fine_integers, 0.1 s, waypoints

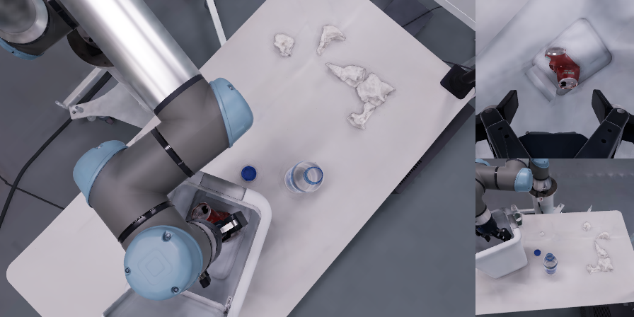R 621 110 246, 5 11 -99, 19 -98 -10, 87. Camera 573 177 935, -11 4 -99, 33 94 0
62097,11033,24632,-30196,-2876,-990,8714

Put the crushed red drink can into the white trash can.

61914,10953,29912,-30228,-2982,-660,8720
